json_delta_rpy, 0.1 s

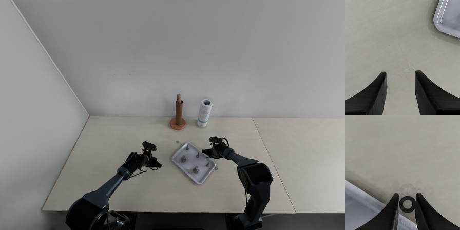R 378 -234 40, 31 -9 -95, -20 -98 3, 19. L 299 165 135, 41 -18 -89, -40 -92 0, 32. Camera -61 43 952, 66 0 -75, 0 -100 0

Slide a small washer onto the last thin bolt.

{"right": {"position": {"x": -10.7, "y": 7.2, "z": 14.2}, "rotation": {"roll": 0.1, "pitch": 0.0, "yaw": 3.9}, "grip": 0.15}, "left": {"grip": 0.33}}
